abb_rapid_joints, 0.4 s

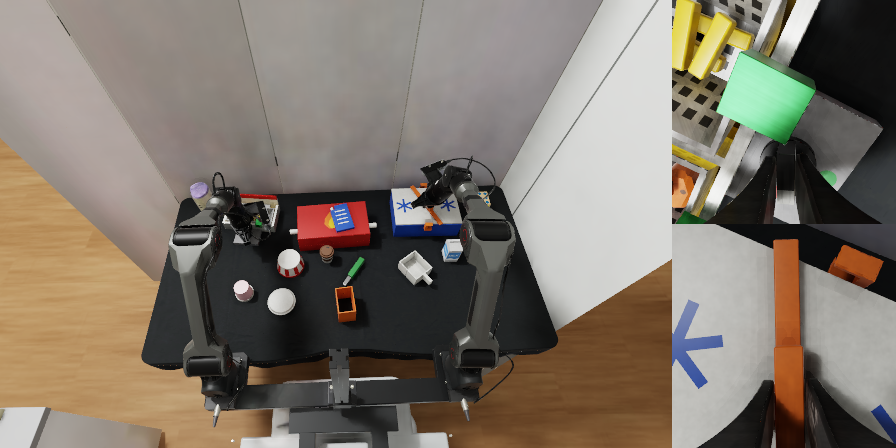R joints -3 124 -96 11 47 -33, 504 -299 90, 32 14 -94, 41 -91 0, 14. L joints 0 129 -91 0 50 71, 454 305 31, 10 0 -99, -94 -34 -10, 10. Camera -199 -4 1042, 55 1 -83, -3 -100 -3
T_ROB_R: MoveAbsJ [-3.1,124.0,-95.9,11.0,47.2,-33.2], vmax, fine, tool0;
T_ROB_R: g_MoveTo 14.0;
T_ROB_L: MoveAbsJ [-0.5,129.2,-90.9,-0.3,50.0,70.5], vmax, fine, tool0;
T_ROB_L: g_MoveTo 10.1;

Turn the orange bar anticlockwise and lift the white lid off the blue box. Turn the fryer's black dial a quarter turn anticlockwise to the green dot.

T_ROB_R: MoveAbsJ [-5.5,126.9,-101.4,16.9,54.8,-56.6], vmax, fine, tool0;
T_ROB_R: g_MoveTo 0.0;
T_ROB_L: MoveAbsJ [-0.2,128.7,-90.0,-1.2,49.0,49.5], vmax, fine, tool0;
T_ROB_L: g_MoveTo 9.2;
